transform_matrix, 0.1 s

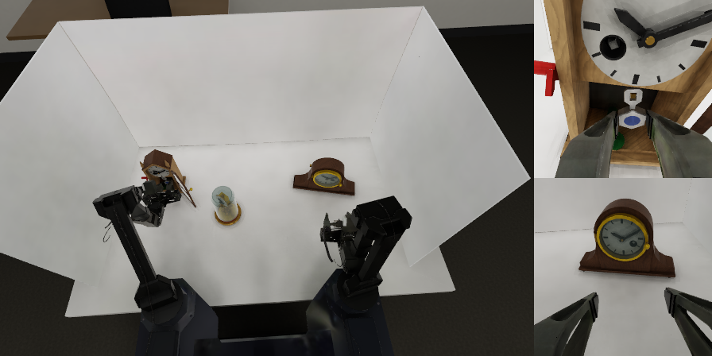R 251 -284 149, 94 -2 -33, -2 -100 0, 66. L 483 375 63, 96 -4 -27, 0 -99 16, 27. Camera -163 -31 1092, 53 -1 -85, -6 -100 -2
right matrix: 0.327 -0.024 0.945 0.251 -0.010 -1.000 -0.022 -0.284 0.945 -0.002 -0.327 0.149; gripper: 0.066
left matrix: 0.275 0.001 0.961 0.483 0.158 -0.986 -0.045 0.375 0.948 0.164 -0.272 0.063; gripper: 0.027

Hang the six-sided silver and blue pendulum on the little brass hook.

left matrix: 0.275 -0.006 0.961 0.485 0.156 -0.986 -0.051 0.374 0.949 0.164 -0.271 0.061; gripper: 0.017
